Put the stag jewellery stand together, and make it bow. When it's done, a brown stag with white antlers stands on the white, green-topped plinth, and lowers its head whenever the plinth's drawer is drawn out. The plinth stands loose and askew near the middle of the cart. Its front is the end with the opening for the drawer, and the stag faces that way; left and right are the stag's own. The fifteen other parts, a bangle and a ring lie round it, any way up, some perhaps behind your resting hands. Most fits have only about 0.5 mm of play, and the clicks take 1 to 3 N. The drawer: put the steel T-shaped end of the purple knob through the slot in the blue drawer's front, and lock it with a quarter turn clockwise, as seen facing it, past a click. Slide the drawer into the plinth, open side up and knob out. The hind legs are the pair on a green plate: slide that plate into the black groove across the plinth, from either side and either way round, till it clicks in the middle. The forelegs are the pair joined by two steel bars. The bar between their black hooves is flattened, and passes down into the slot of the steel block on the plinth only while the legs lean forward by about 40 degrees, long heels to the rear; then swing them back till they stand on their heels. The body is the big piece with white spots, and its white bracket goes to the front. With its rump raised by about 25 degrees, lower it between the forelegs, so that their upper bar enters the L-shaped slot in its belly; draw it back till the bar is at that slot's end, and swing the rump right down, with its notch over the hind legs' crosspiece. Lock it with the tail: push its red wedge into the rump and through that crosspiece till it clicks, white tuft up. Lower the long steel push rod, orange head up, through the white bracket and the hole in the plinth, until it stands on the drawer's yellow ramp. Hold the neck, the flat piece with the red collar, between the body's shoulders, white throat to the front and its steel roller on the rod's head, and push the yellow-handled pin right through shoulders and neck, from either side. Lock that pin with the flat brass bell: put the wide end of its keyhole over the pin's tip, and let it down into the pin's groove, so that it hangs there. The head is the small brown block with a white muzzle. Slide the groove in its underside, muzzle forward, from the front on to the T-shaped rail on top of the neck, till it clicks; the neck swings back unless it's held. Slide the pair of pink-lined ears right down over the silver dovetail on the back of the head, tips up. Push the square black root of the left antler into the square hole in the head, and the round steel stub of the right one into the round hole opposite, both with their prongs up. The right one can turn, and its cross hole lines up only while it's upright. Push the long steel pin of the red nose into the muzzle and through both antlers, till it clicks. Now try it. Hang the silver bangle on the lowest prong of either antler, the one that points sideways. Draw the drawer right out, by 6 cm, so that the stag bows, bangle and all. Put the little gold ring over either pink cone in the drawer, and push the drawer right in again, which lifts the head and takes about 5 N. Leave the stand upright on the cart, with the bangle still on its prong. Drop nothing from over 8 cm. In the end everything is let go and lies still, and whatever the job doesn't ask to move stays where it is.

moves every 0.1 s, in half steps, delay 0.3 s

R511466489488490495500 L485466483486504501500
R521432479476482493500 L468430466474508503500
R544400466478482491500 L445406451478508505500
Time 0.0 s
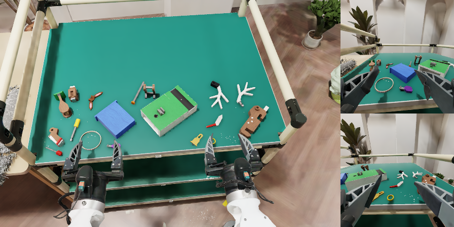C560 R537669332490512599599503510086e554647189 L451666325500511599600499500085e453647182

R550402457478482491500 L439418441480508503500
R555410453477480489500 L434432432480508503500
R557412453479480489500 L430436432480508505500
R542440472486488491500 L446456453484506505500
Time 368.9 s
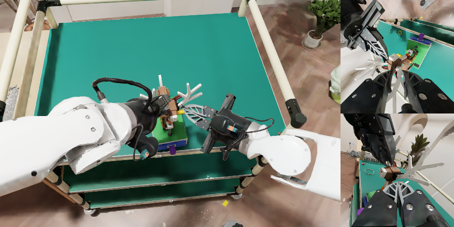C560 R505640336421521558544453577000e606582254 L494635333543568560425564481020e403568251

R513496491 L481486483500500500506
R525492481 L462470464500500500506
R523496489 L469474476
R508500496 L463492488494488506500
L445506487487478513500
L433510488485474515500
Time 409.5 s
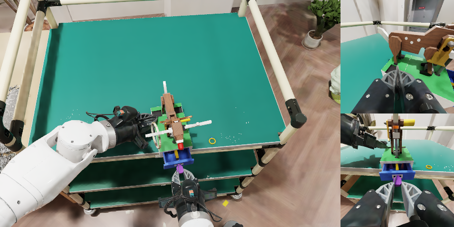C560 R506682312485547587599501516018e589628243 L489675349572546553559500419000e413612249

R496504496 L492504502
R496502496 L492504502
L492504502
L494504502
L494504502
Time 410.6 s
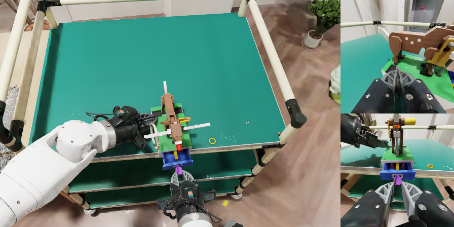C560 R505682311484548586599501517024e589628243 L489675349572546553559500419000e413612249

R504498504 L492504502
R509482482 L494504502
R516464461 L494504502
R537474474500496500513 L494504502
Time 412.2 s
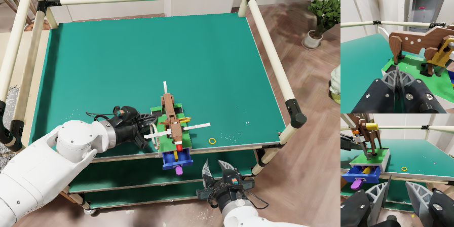C560 R529680317482549585598501520042e607614235 L489675349572546553559500419000e413612249

R513504515 L494504502
R511504513 L492504502
R511504513 L492504502
R511504513 L494504502
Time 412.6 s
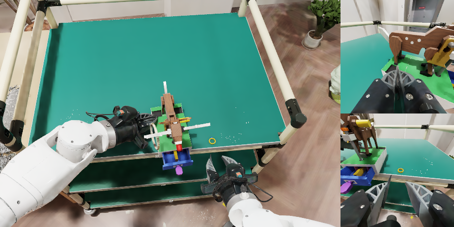C560 R532681320481550585598501521042e608613236 L489675349572546553559500419000e413612249

R508502508 L494504502
R504500506 L492504502
R502498504 L494504502
L494504502
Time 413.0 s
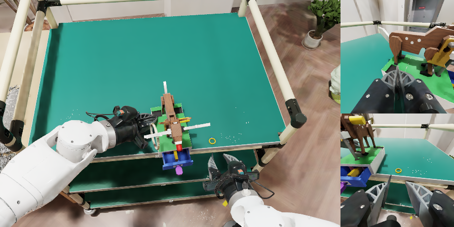C560 R533682322481550585598500521042e608613236 L489675349572546553559500419000e413612249

L492504502
L494504502
L494504502
L492504502
L494504502
L494504502
L494504502
L492504502
L494504502
R497502520496498498492 L494504502
R494504536494498498492 L492504502
R494498538496498498495 L492504502
R494502530 L494504502
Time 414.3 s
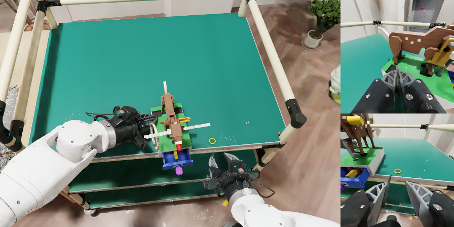C560 R534682323481550584598500521041e608613236 L489675349572546553559500419000e413612249

R497504526496498500500 L494504502
R497504522 L494504502
R499502520 L494504502
R497502510498500498500 L492504502
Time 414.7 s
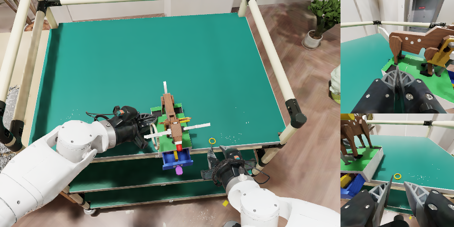C560 R532683330481553582597500523035e606613239 L489675349572546553559500419000e413612249

R500504508 L494504502
R495506510 L494504502
R497510512 L494504502
R497508510 L494504502
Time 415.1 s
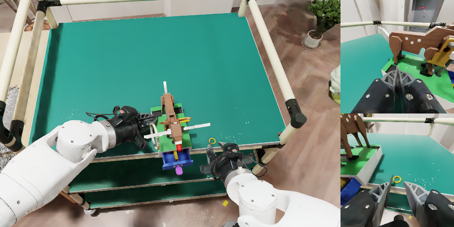C560 R532684333481555581597500523035e604614241 L489675349572546553559500419000e413612249

R500504506500500500466 L492504502
R498502502500498500466 L492504502
R500500500500498500481 L494504502
R500500500500500500482 L494504502
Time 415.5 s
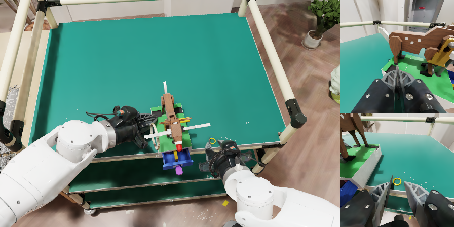C560 R531685335481555581597499523027e603614242 L489675349572546553559500419000e413612249

R502500498500500500482 L494504502
L494504502
L492504502
L494504502
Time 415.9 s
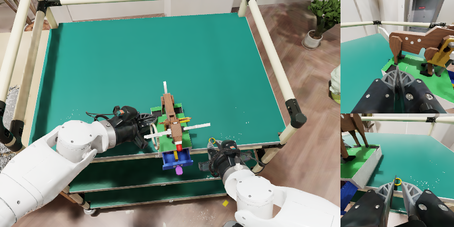C560 R531685335481555581597500523020e603614242 L489675349572546553559500419000e413612249

L494504502
L492504502
L494504502
L494504502
L494504502
L494504502
L492504502
L492504502
L494504502
L494504502
L494504502
R505482490500498500490 L494504502
R509462480502494500490 L494504502
R504450454504482500490 L492504502
R496448432504472500490 L492504502
R475462435502472500490 L494504502
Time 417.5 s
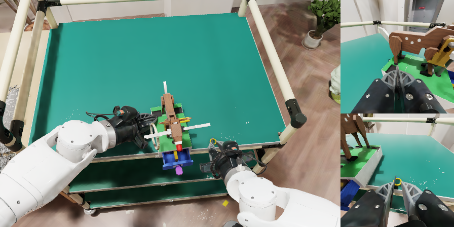C560 R532683333479555581597500525020e605612241 L489675349572546553559500419000e413612249

R455472449500474502490 L494504502
R454478463500478502490 L494504502
R449482477502480500490 L494504502
R435486484502478500490 L492504502
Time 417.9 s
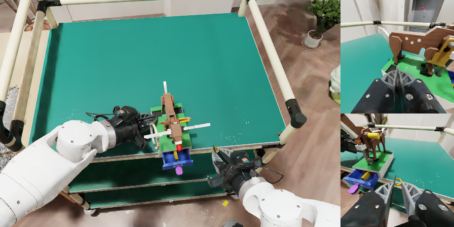C560 R529674322465553577591500542020e613605235 L489675349572546553559500419000e413612249

R436488491502480500490 L494504502
R438496503502482500490e479526517 L494504502
R437504513502482500490e473530521 L494504502
R445504517502484502490 L494504502
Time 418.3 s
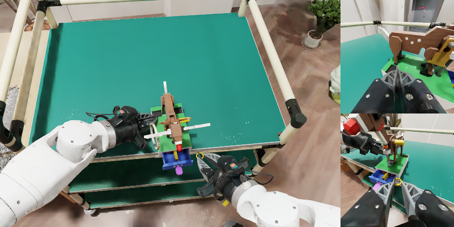C560 R517670317453551571583500555020e612605236 L489675349572546553559500419000e413612249

R471502512502490500490 L492504502
R481504519502494500490 L492504502
R481510523500492500490 L494504502
R481510523500492498490 L494504502
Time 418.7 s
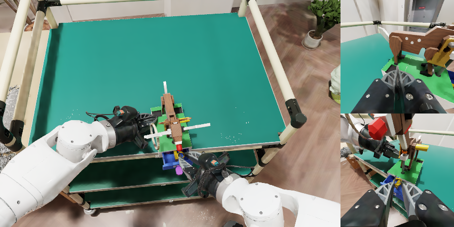C560 R505670318443550566576500566020e608609240 L489675349572546553559500419000e413612249

R487510519502494498490 L492504502
R487508513 L494504502
R491506514500496500490 L494504502
R489504511 L494504502
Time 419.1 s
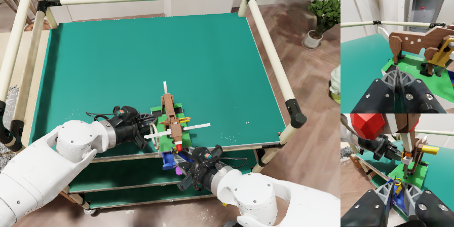C560 R501672321440550562572499570020e605611243 L489675349572546553559500419000e413612249

R491506514502496498490 L494504502
R489506511 L492504502
R493504512 L494504502
R498502506 L494504502
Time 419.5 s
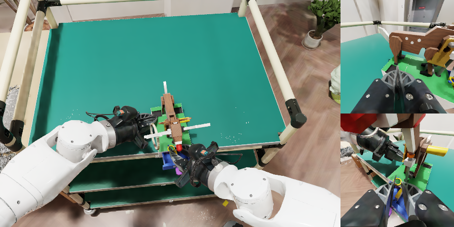C560 R499673323438549561569499572020e603612245 L489675349572546553559500419000e413612249

L494504502
L494504502
L494504502
L492504502
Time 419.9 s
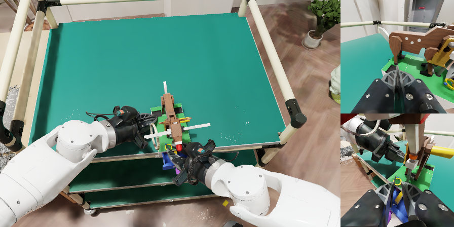C560 R498673325437549560569498573020e602612245 L489675349572546553559500419000e413612249

L494504502
L494504502
L492504502
L494504502
L494504502
L494504502
L494504502
L492504502
R515498475 L494504502
R531496450 L494504502
R533496442 L494504502
R523496441 L494504502
R515498443498500498490 L494504502
R506500460 L494504502
R490500495 L494504502
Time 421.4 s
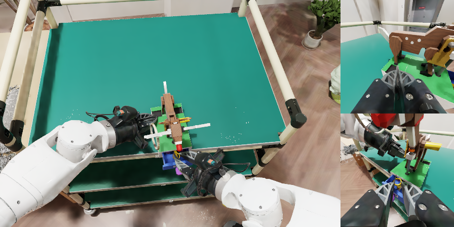C560 R503673317438549561569498572020e607609241 L489675349572546553559500419000e413612249

R483502519 L494504502
R483500527 L492504502
R487498525 L494504502
R491498520 L494504502
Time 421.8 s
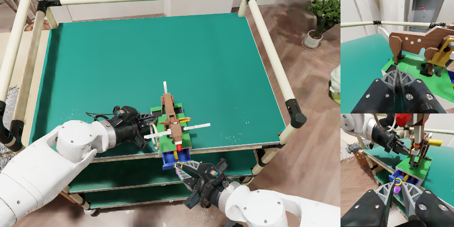C560 R504673312438551560569498573020e609608239 L489675349572546553559500419000e413612249

R491498516 L494504502
R493500516 L494504502
R491498516 L494504502
R493498516 L494504502
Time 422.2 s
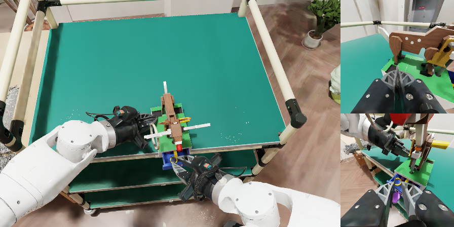C560 R501674316438551560569498573020e606610242 L489675349572546553559500419000e413612249

R493498512 L492504502
R498498506 L492504502
R500498502 L494504502
R500496502 L494504502
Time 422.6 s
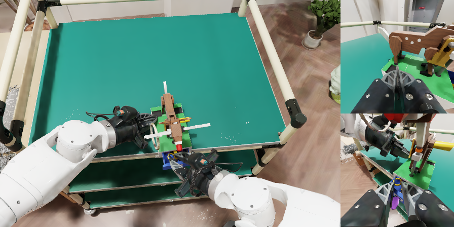C560 R499674318438551560569498573020e605611243 L489675349572546553559500419000e413612249

R500496502 L494504502
R500496502 L494504502
L494504502
L492504502
L494504502
L494504502
L492504502
L494504502
L494504502
L492504502
R500508502 L492504502
R500514502 L494504502
R500518500 L494504502
R500518496 L494504502
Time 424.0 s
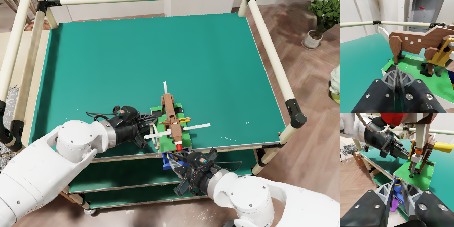C560 R499673319438551560569498572020e604611244 L489675349572546553559500419000e413612249

R500518496 L492504502
R500520498 L494504502
R498518498 L494504502
R498512498 L494504502
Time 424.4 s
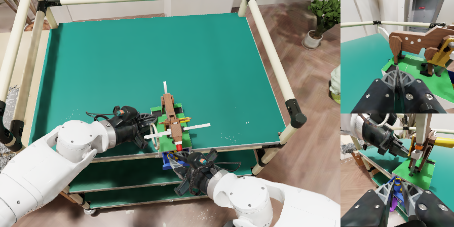C560 R499676319438550561569498572020e604612244 L489675349572546553559500419000e413612249

R498506496 L494504502
R500504496 L494504502
R500504496 L494504502
R500504498 L494504502
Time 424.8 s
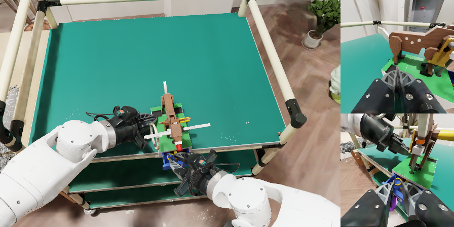C560 R499678319438550560569498572020e603613244 L489675349572546553559500419000e413612249

R498504498 L492504502
L494504502
L494504502
L494504502
L494504502
L494504502
L494504502
L492504502
R500500500500500500514 L492504502
R500500498500500500507 L494504502
L494504502
L494504502
L494504502
L494504502
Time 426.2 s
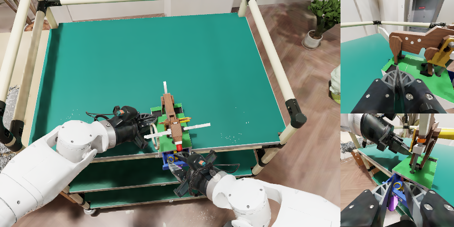C560 R499678319438550560569498572027e603613244 L489675349572546553559500419000e413612249

L494504502
R513490489500504500504 L492504502
R523480479502508500500 L492504502
R520480471502520502500 L494504502
R512482469502530504500 L494504502
R506488456500530504500 L494504502
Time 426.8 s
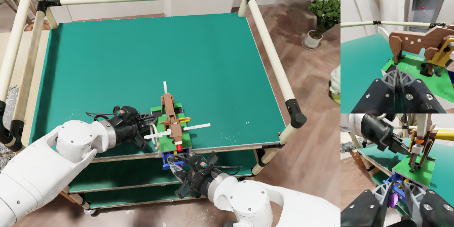C560 R501677317440550562571498571028e604613242 L489675349572546553559500419000e413612249

R507490452500530504500 L494504502
R500494468500516504500 L494504502
R496500470500514504500 L492504502
R505498476502520502500 L494504502
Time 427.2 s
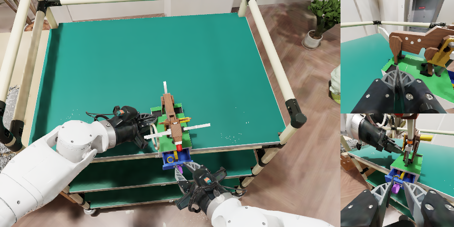C560 R505675311454549574584497554029e605615238 L489675349572546553559500419000e413612249

R498500466500518504500 L494504502
R499500480500512502500 L494504502
R499502484500510502500 L494504502
R501500488502514502500 L494504502
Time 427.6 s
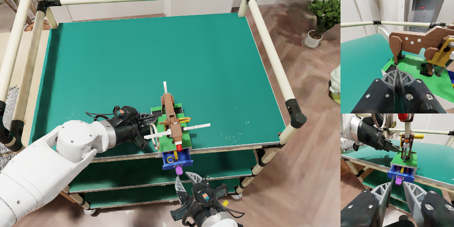C560 R506675305464548580591498542029e603619236 L489675349572546553559500419000e413612249

R499502484500514504500e483528485 L494504502
R499502486500514504500e483526483 L492504502
R502500492502512502500 L494504502
R500502498502518502500 L494504502
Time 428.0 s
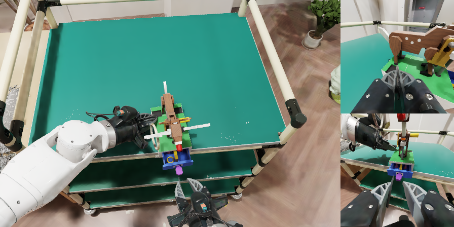C560 R507675301471548583594499534029e601623234 L489675349571546553559500419000e413612249

R502508502502530502500 L494504502
R498506502500518502500 L494504502
R498504502 L494504502
R504498506 L492504502
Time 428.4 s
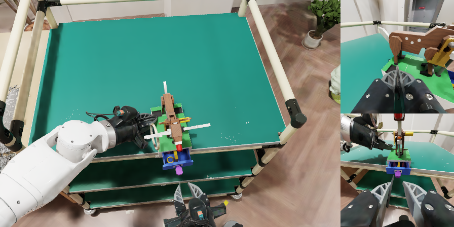C560 R507676299481547586598499521029e597628232 L489675349571546553559500419000e413612249

R502498506 L492504502
R502498506 L494504502
R502498504 L494504502
L494504502
L494504502
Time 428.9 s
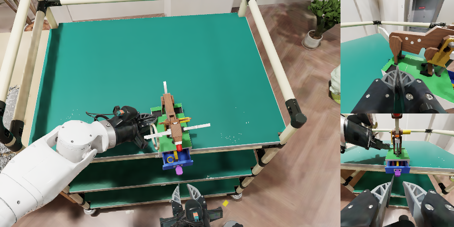C560 R507677299485547587599500517029e593631232 L489675349571546553559500419000e413612249

L494504502
L494504502
L492504502
L492504502
L494504502
R497506512 L494504502
R495510520502502500500 L494504502
R497510520 L494504502
R497508516 L492504502
R497508514 L492504502
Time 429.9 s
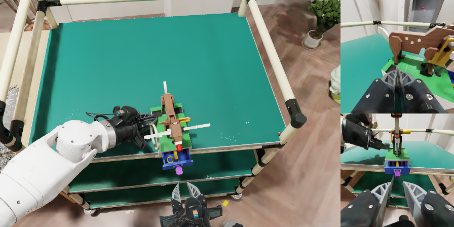C560 R507677301485547587599500517029e593631233 L489675349571546553559500419000e413612249

R497506514e493510490 L494504502
R497506510e495510486 L494504502
R500508508 L494504502
R497508510 L494504502
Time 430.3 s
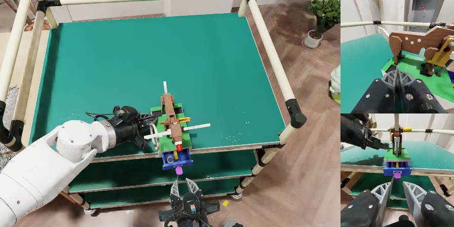C560 R506679304486546588599500516029e591632233 L489675349571546553559500419000e413612249

R500508508 L494504502
R500504504 L492504502
L494504502
L494504502
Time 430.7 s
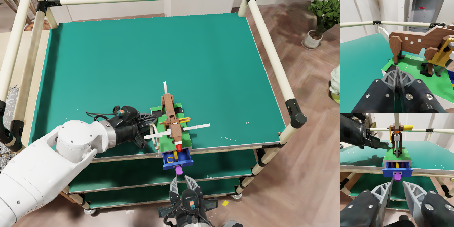C560 R506680306486546588599500516029e590634232 L489675349571546553559500419000e413612249

L494504502
L494504502
L494504502
L492504502
L492504502
L494504502
L494504502
L494504502
L494504502
L492504502
R500500508 L494504502
R499500514 L494504502
R499498516500498502500 L494504502
R499500510 L494504502
R501502510 L492504502
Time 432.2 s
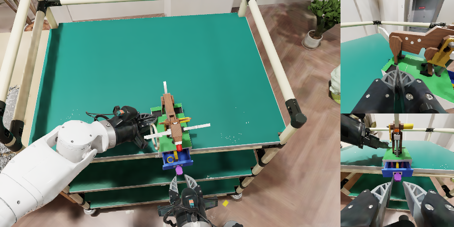C560 R506681307486546588599500516029e590634233 L489675349571546553559500419000e413612249

R499506512 L494504502
R499504512 L494504502
R500502506502502500495 L494504502
R500500502502500500495 L494504502
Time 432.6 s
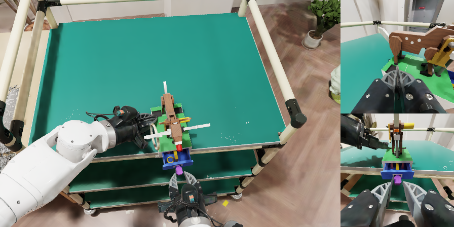C560 R505681310485546587599501517029e590633233 L489675349571546553559500419000e413612249

R500500498500500500494 L494504502
R502502498498500500494 L494504502
R500502498498500500494 L492504502
R500500498500500500494 L494504502
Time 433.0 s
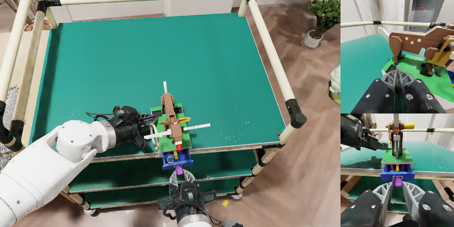C560 R505681311485545588599501516025e589634234 L489675349571546553559500419000e413612249

R500498500500500500494 L494504502
R500500500500500500494 L494504502
R500500500500500500495 L494504502
R500500500500500500495 L494504502
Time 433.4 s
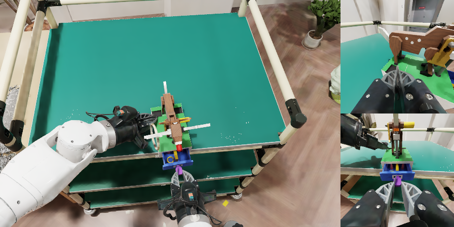C560 R505681311485546588599501516018e589634234 L489675349571546553559500419000e413612249

R500500500500500500507 L494504502
L492504502
L492504502
L494504502
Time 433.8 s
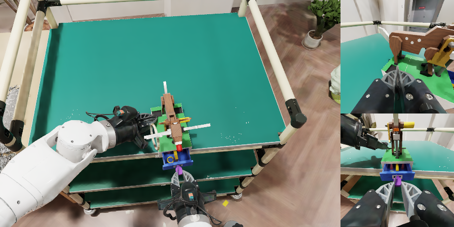C560 R505681311485546588599501516018e589634234 L489675349571546553559500419000e413612249

L494504502
L494504502
L494504502
L494504502
L494504502
L494504502
L494504502
L492504502
L494504502
R500500496 L494504502
R503500490 L492504502
R503500486 L494504502
R501502486 L494504502
R501502486 L494504502
R501502486 L494504502
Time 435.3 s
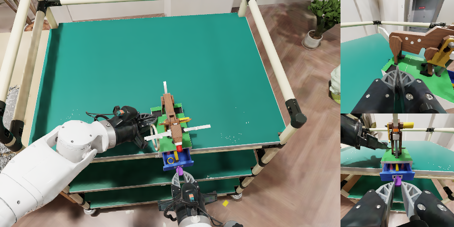C560 R506681310485546588599501516018e589634233 L489675349571546553559500419000e413612249

R501502490 L494504502
R498502494 L492504502
L494504502
L494504502
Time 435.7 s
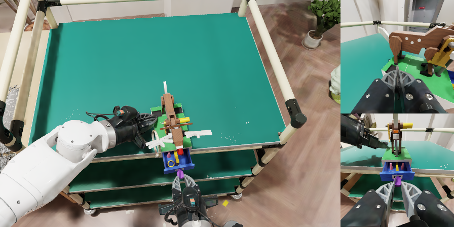C560 R506681308485546588599501516018e590634232 L489675349571546553559500419000e413612249

L494504502
L494504502
L492504502
L494504502
L494504502
L494504502
L494504502
L492504502
L494504502
R500500494 L494504502
R503500488 L494504502
R503500490 L494504502
R505502490 L494504502
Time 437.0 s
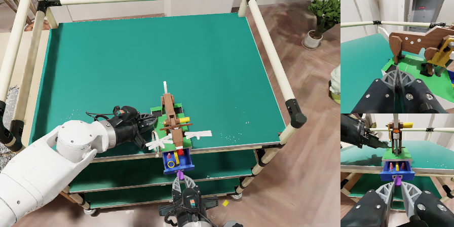C560 R506681307485546588599501516018e590634232 L489675349571546553559500419000e413612249

R505502488 L494504502
R505502490 L494504502
R504500496 L494504502
R504500498 L494504502
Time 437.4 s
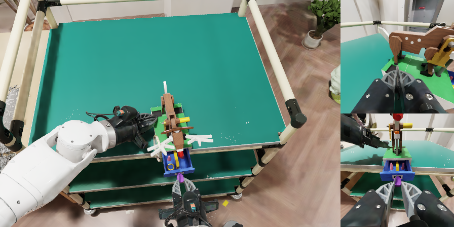C560 R506681305485546588599501516018e591634231 L489675349571546553559500419000e413612249

L494504502
L494504502
L494504502
L494504502
